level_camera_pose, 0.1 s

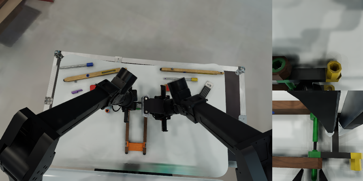R 61 740 87, -58 81 0, 1 1 100, 18. L -1 741 117, 39 92 -2, 4 1 100, 8. Camera 759, 0 98 22, 100 0 0
R515685272442581500501501600018 L500685279539592498504501600008

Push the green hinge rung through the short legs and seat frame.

R518686273445584502503500600019 L499685279538592498504501600000
